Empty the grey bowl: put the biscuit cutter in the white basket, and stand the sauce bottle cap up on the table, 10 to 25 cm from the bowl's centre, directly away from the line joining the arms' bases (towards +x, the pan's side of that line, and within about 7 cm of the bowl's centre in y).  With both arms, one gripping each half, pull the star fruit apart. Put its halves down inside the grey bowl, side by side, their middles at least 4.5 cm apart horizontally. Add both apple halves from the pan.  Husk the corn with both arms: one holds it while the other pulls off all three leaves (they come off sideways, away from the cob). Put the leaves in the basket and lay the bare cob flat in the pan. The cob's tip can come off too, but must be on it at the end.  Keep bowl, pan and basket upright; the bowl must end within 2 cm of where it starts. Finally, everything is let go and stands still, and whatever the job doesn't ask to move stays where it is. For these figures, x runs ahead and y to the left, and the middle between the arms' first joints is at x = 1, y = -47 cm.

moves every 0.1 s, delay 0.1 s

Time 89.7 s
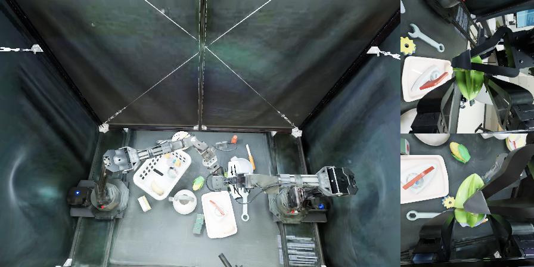C563 R532756324473592530489466593045 L529752320564547439516414451039

R499514500500500496490 L500503499499500501487
R501515501500500496490 L498502497
R503516503501500496490 L495502495
R506516504501500496490 L485500494
R508517505501500495490 L476496493
R507516505500501495490 L480497494
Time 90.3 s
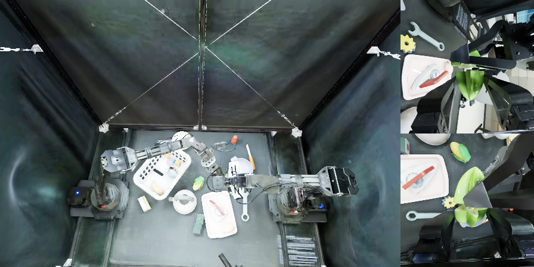C563 R533757324473592530489466593045 L526752319564547439516414451039

R504513504500500496490 L482500498
R504513502500500496490 L482503500
R504513502501500496490 L482502501
R503513501501499496490 L486503503
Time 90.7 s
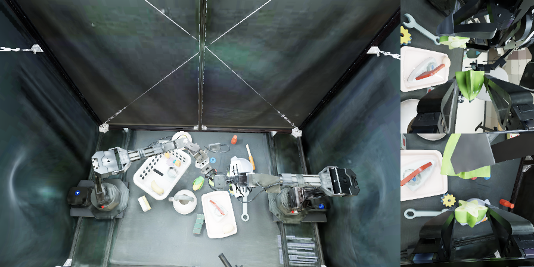C563 R535758325474592530489467594045 L520749316564546438515414451039

R503513502501499497490 L488505502
R504513501500500497490 L490506502
R504513502500500497490 L490505503
R504513501500500496490 L491505503
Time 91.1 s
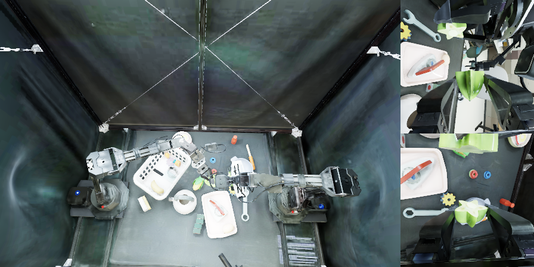C563 R536759325474592530489466593045 L516748316564546438515414451039

R505513502500500496508 L494506504
R507513501500500496500 L496507503
R506513501500500496500 L498508503
R503513501501500496500 L498509504
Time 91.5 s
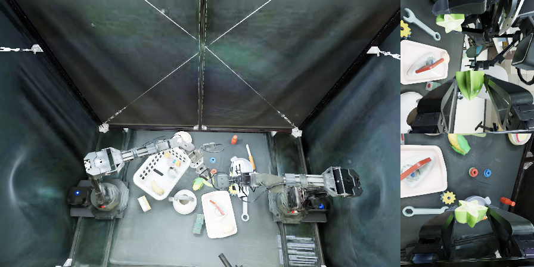C563 R538759325474592530489466594045 L515747316564546438515414451039

R501512501501500496500 L498508504
R500512501501499496500 L498508504
R500512500500499496500 L498508504
R500512500500499496500 L498508503
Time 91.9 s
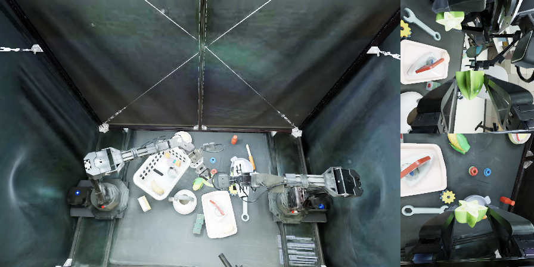C563 R539759326474592530489466593045 L515747316564546438515414451039

R500512500500500497500 L499507503
R500512501500500497500 L500505501
R500512501500500496500 L500504501
R499512500500500496500 L500504501
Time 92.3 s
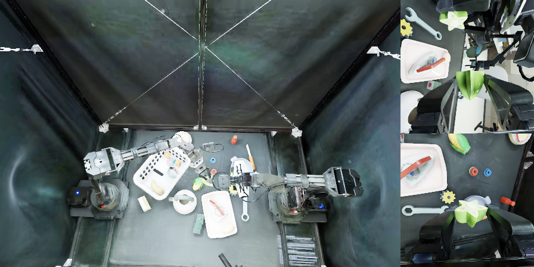C563 R539759326473592530489466593045 L514748317564547439516414451039

R500511501500500496500 L500504501
R500511501500500496500 L500504501
R500511501500500496500 L500504501
R499511500501500496500 L500504501
R499511500501500496500 L500504501
R499511500500500496500 L501504500
R499511500500500496500 L501503499
R499511500500500496500 L501502500
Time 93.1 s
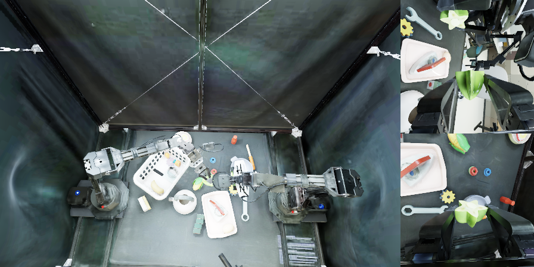C563 R539759326474592530489466593045 L514749317564547439516414451039

R498511500500500496500 L501503499
R498511500500500496500 L500503500
R499512500500500496500 L501503499
R498511500500500497500 L501502499
R498511500500500497500 L501502499
R498511500500500496500 L501502500
R499511500500500496500 L501502499
R499511500500500496500 L501502500
R498511500501500496500 L501502500
R498511500501500496500 L501502500
R498511500500500496500
R498511500500499497500
R498511500500500497500
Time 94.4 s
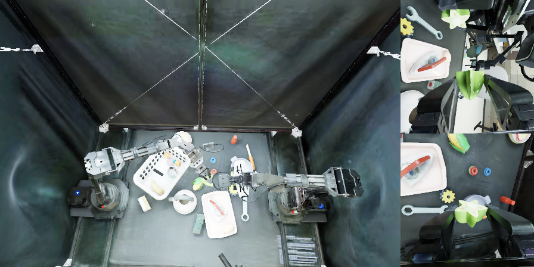C563 R539759326474592530489466593045 L514749317563547439516414451039

R498511500500500496500
R499511500500500496500
R499512500500499496500
R498511500501499496500
R499511500500500496500
R511512494499501494500 L506513506507499503508
R524512488497501491500 L511526512514499505500
